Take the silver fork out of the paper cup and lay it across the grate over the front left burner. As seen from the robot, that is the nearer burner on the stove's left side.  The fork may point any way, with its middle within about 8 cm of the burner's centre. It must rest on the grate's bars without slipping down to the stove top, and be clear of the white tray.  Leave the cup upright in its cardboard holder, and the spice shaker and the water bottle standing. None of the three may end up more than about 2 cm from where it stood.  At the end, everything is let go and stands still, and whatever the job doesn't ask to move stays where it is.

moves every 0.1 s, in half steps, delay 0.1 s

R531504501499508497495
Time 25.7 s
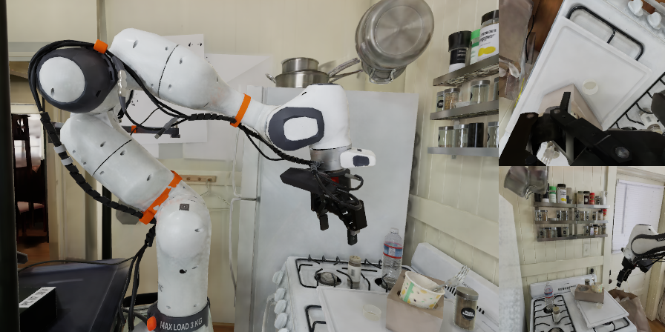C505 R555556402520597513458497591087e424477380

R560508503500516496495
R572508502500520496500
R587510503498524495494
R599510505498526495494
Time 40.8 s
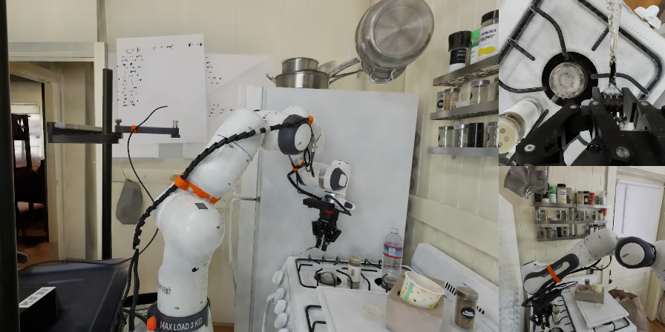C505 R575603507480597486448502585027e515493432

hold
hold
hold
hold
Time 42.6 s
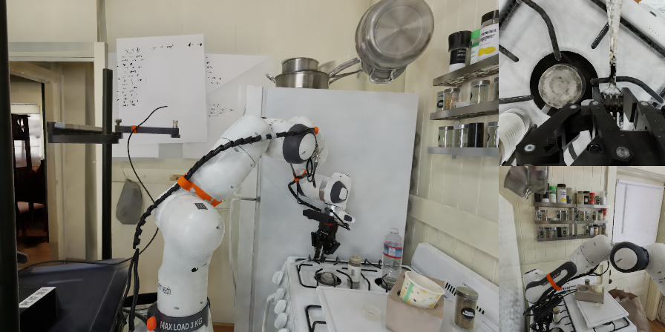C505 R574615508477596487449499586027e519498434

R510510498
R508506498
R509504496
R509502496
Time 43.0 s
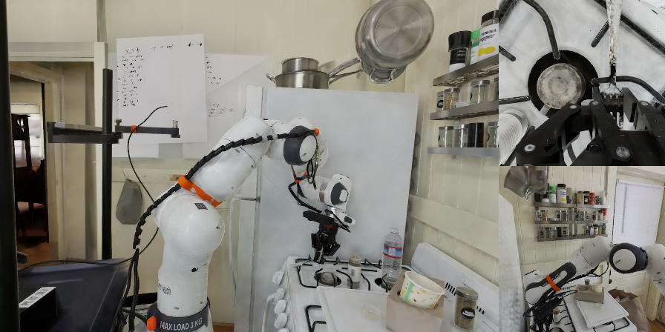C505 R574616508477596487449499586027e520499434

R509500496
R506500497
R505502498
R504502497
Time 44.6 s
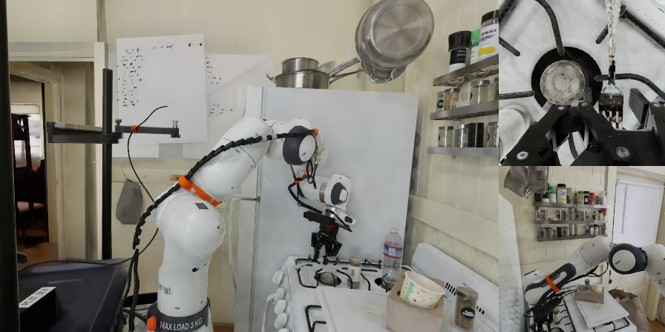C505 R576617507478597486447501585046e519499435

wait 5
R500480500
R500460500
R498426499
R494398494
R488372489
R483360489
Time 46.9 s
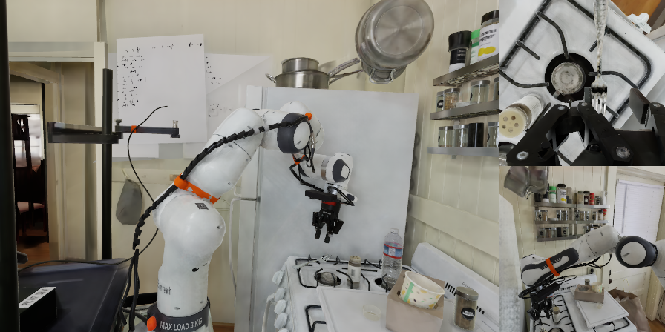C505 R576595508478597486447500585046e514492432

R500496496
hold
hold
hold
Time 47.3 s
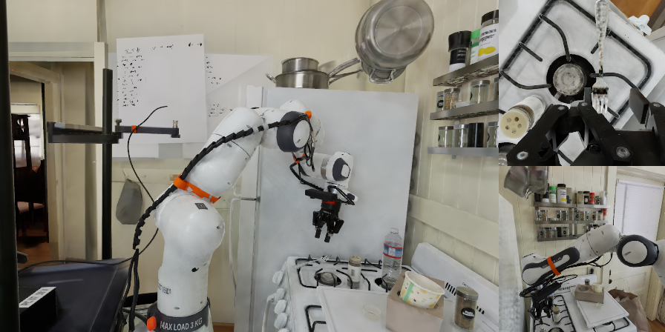C505 R575594507478597486447500585046e514491431

hold
R503502504
R503502504
R503502504
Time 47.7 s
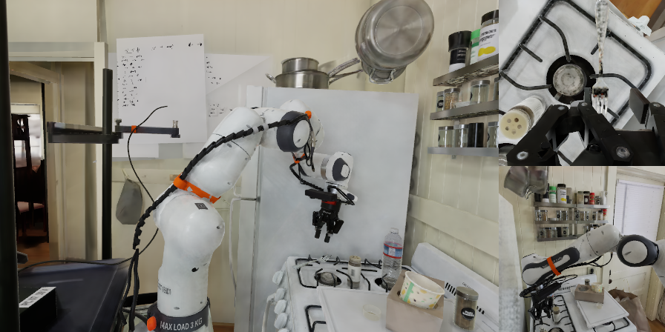C505 R575594507478597486447500585046e514491431

R503502504
R503502504
R503502504
R503502504
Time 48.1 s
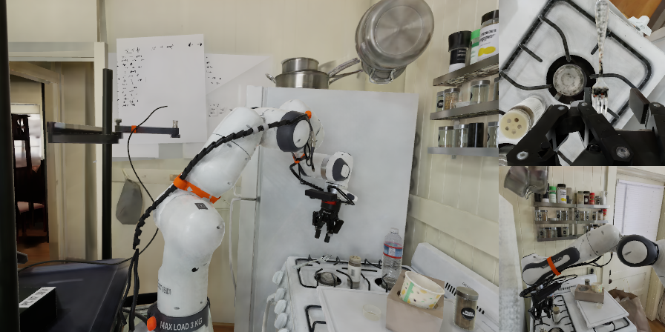C505 R575594507478597486447500585046e514491431

R503502504
R503502504
R503502504
R503502504
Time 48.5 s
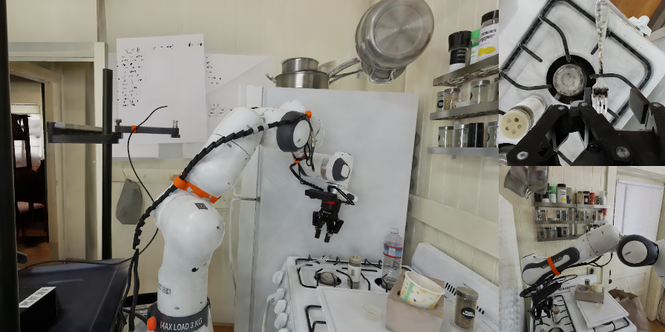C505 R575594507478597486447500585046e514491431

R503502504
R503502504
done
